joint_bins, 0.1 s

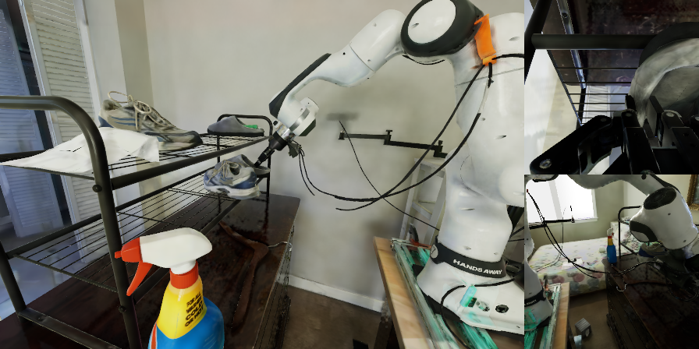R joints -1 15 -21 -118 63 158 -79, 655 -245 199, 63 4 -78, -8 100 -1, 17. Camera 324 576 405, 34 -90 -28, -93 -36 4

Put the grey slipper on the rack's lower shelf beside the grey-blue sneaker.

128 128 128 128 128 128 128 0
